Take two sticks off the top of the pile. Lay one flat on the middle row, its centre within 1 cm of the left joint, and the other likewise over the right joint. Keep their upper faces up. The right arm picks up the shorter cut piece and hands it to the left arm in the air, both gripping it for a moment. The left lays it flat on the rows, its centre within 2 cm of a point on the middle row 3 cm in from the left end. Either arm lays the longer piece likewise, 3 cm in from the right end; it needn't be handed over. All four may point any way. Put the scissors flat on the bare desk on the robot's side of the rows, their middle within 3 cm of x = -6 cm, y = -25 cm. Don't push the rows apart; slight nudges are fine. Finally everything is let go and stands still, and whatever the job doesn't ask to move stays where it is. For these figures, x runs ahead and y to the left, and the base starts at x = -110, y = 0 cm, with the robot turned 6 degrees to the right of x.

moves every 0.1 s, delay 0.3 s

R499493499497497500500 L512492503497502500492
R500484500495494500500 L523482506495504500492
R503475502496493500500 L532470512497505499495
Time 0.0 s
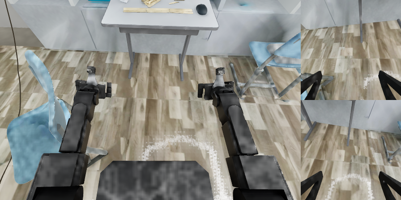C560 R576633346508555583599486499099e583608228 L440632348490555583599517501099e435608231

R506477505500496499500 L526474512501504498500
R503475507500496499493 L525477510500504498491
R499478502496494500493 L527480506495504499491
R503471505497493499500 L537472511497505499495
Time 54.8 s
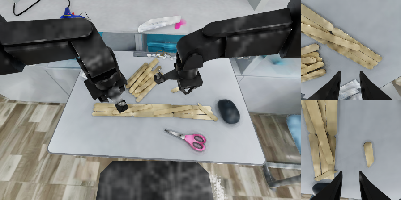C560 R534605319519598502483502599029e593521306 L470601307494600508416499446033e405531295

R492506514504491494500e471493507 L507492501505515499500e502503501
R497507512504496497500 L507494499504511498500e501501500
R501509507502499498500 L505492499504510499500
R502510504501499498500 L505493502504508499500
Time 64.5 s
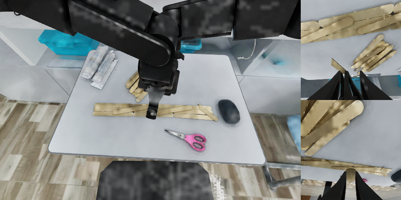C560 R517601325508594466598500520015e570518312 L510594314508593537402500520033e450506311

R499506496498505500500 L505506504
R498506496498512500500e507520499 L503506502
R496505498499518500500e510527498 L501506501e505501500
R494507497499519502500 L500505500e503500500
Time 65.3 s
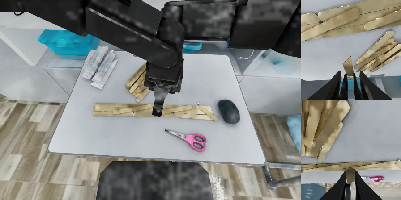C560 R515601325496594465599499487015e574527312 L513597317508592538402500520033e455507312

R501506498
R501507498
R501505498
R500503499
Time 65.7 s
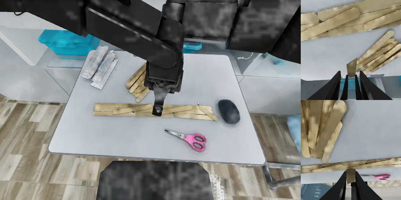C560 R514600325493594465598500481015e575529311 L513598317508592538402500520033e455507312

hold
hold
hold
hold
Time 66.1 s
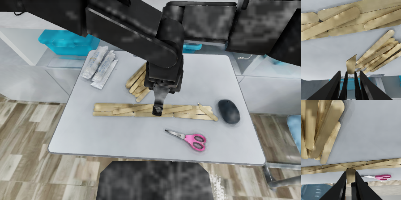C560 R514601325493593464598500480015e575530311 L513598317508592538402500520033e455507312

L500504501
L500507503
L499509503
L500509501
L500508499
L501509498
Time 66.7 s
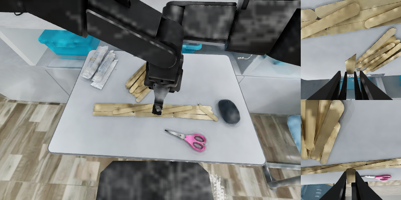C560 R514602325493593464598500480015e575530311 L513599319508592539402500520033e455507312

L501508497e499512501
L501505498e498511501
L502503497
L502499500
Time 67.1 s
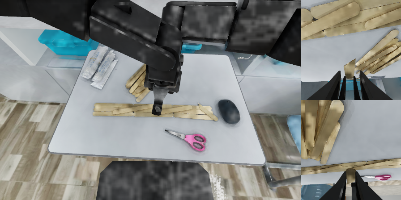C560 R514602325493593464598500480015e575530311 L513601319507592539402500520033e455509312

L502498500
L503498500500499499477
L503498500500499499477
L501500499500500499487
